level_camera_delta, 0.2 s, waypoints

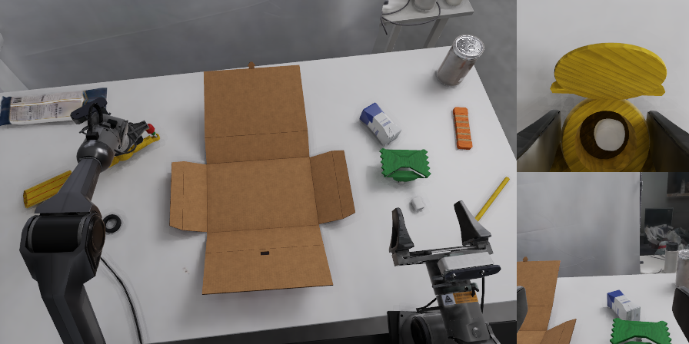R 277 642 225, -12 -4 99, 99 6 12, 105. L -368 826 472, -28 89 36, 81 2 58, 58. Camera 875, -3 90 43, 100 3 0

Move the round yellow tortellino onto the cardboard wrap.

R500500500 L540470495503508499459
